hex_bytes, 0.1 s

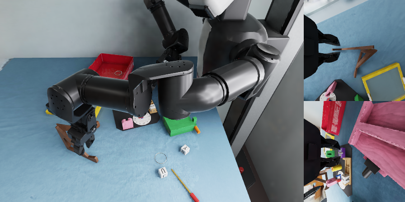R -50 682 797, -60 78 -18, 30 1 -95, 26. L -262 649 414, -19 98 10, 48 0 88, 24. Camera 724, 0 68 73, 100 0 0

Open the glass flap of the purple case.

7FE7FE814800800800B53800800800800800800BC0
